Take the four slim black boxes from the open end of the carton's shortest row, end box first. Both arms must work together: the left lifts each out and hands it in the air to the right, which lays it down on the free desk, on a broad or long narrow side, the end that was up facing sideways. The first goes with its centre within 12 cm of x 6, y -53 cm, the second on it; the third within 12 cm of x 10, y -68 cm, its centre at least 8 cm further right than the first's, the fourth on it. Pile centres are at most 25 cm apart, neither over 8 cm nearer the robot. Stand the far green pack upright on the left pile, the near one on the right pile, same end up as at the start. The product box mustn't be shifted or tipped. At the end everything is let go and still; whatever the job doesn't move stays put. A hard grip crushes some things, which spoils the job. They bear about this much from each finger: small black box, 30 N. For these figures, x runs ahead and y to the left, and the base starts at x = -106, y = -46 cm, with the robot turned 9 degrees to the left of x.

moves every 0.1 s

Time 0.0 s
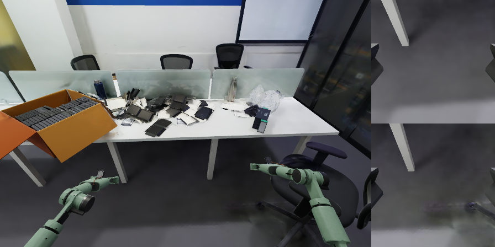C536 R609691408501568573600501498077e613646269 L390703396502567574600500497077e384648255 E500536

R500493500e500493500 L500493500e500493500 B500500502
R502484502e501485502 L499488498e501486498
R502480503e501481502 L500483498e501482498
R501481502e501482502 L500483498e500482499
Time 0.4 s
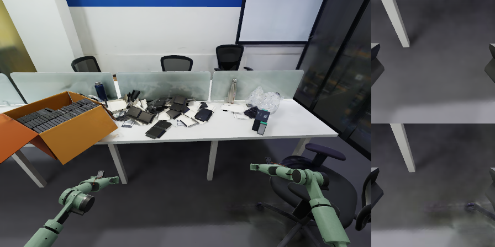C536 R612691407501568573600501498077e617646268 L394703395502567574600501497076e388648254 E500536

R501481501e501482501 L500484498e500482499
R501481501e500482501 L500484498e500482499
R501481501e500482501 L500483498e500482499
R501482501e501482501 L500483498e501482499
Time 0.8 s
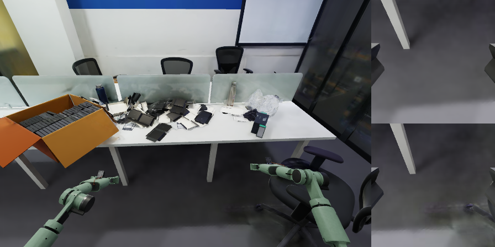C535 R608685414501568573600501498077e612641275 L389697401502567574600501497076e383643261 E500536

R501481501e501482501 L499483499e501482499
R500481501e500482501 L499483499e500482499
R501488501e500489501 L500490498e500489499
R501496501e500496500 L500498498e501496499
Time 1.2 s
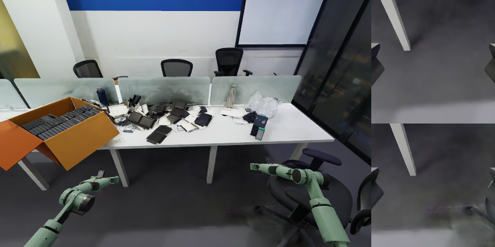C535 R608690409501568573600501498077e612646270 L390703397502567574600501496076e383648257 E500536

Re501499500 Le501499499
Re501499500 Le500499499
Re500499500 L500501498e500499499
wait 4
R496494497500501502500 L494485498499497499500
R492489495499501504500 L489471496498494499500
R486484493499502506494 L483456493496491498500
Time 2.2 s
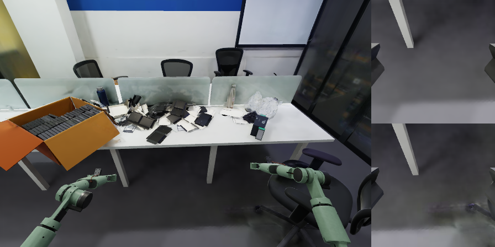C535 R606688408499569573600505496077e611646270 L387695395499569572600499503076e383648259 E500536

R483480492499502508494 L479445492495488497500e491497518
R479476490499502509492 L478439492496488497500e489496527
R477474489499503510500 L477440492495488498500
R475473488498503510500 L475440491495487498500
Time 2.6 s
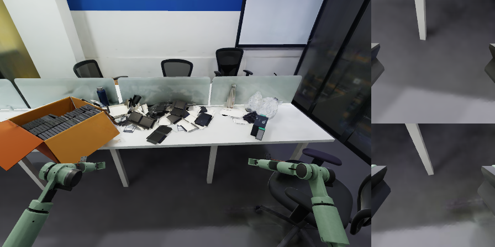C535 R598677403493569572598518492069e606646270 L377671391489575565598496522076e381646270 E500536

R476472488498503510500 L473441491496487497500
R476472488499503511493 L466445488495486497500
R477473489499503511493 L463449487495486497500
R477473489498503510491 L457455484495486497494
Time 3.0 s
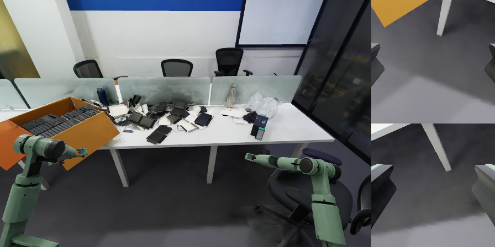C535 R588666399485569571593533487061e599646272 L361649385479581555591495542076e378640290 E500536

R476472488498503510500 L452459482495486497494
R476471488499503510495 L447466480495485497490
R477472489499503510500 L446473479494486497494
R476472489498503511494 L443479478495486497492
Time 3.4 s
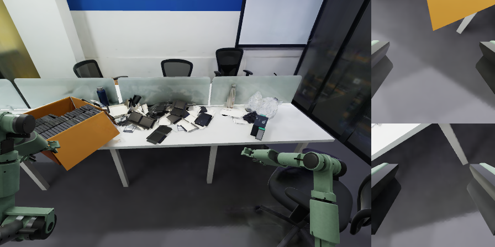C535 R578654394478568570586547481054e592645274 L339636377472586543579495561066e368630304 E500536

R476472488498503511500e495497508 L441483477495486497495
R476472488499503510494e499498507 L441485476495486497492
R477472489499502509500 L441485477495486497495
R480475490499502509495 L442486477495487497492
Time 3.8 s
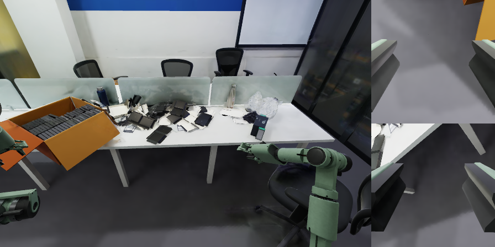C535 R568642389471566570577559476048e589644278 L314630367468590530565497576056e354622308 E500536

R480477491499502509500 L442486477495487497495
R485482493499502507500e505499506 L454488481496490498495
R488486495500502505500e513500506 L464490485497492499500
R495493498 L481494492498496499500
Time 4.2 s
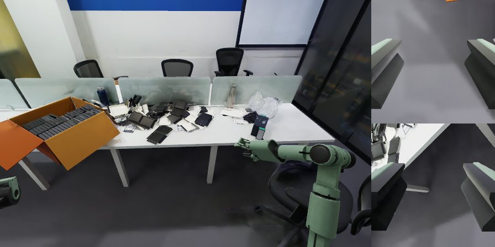C535 R562635387467563571570566473046e589643280 L295626359467592520553500585051e343614309 E500536

R499498499 L495498499
hold
hold
B505501500
B510501500
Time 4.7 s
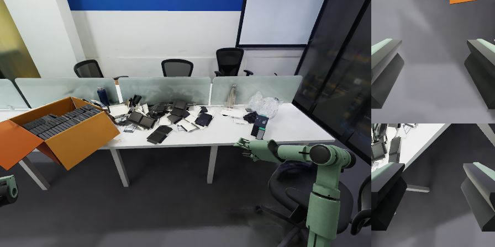C535 R562635387467563571570566473046e589643280 L295626359468593520553500585051e342613310 E500536

B515502501
B518502501
B519503501
B519503501
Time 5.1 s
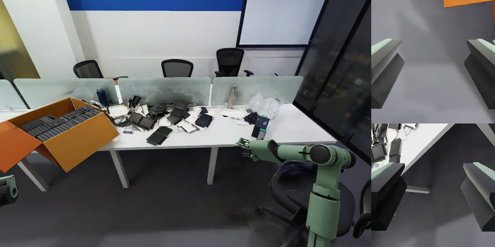C536 R563634387467563571570566473046e590643280 L296625359468593520552500585051e343612309 E500536

B519503501
B519503501
B520503501
B520503501
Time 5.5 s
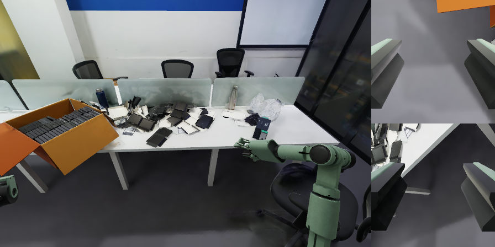C536 R563634386467563571570566473046e590642280 L295625358468593520553500585051e343612308 E500536

B520503501
B520503501
B519503502
B519504502
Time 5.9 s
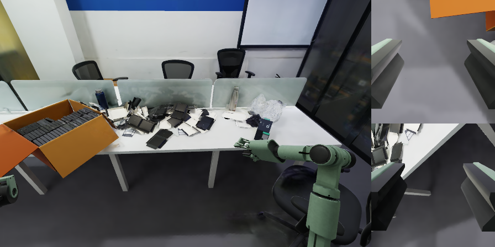C535 R562633387468563571570566473046e588642281 L294624362468593520553500585051e342611312 E500536

B519504502
B519504501
B520503501
B520503501
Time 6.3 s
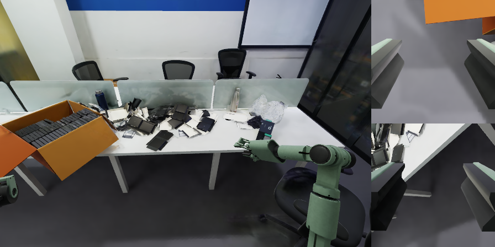C535 R563634388467563570570566474046e591642282 L295625358467593519552500586051e344612308 E500536

B520503501
B520503502
B519503502
B519503501
